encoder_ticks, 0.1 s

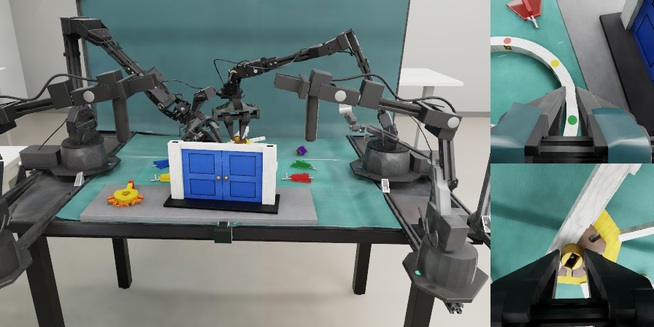R joints -12 27 -10 0 72 60, 99 -3 73, -1 0 -100, 31 -95 0, 22. L joints -10 2 41 37 -8 -33, -96 25 95, -22 -77 -60, -96 27 -1, 8. Camera -1175 -92 477, 93 4 -36, 5 -100 0
1908,2350,1930,2049,2873,2728,22,1929,2069,2514,2472,1959,1671,8

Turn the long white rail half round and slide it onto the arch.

1915,2339,1944,2044,2871,2988,0,1929,2069,2514,2472,1959,1671,7
